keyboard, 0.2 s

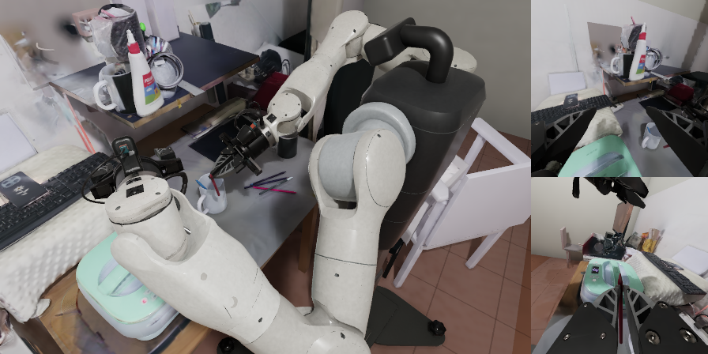R -135 514 554, -74 32 -60, -67 -28 68, 6. L -259 374 450, -42 28 86, 89 -2 45, 82. Camera 752, -1 68 73, 100 2 0

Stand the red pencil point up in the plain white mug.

R> a30 r6 w49 k9 e13 l2 x6
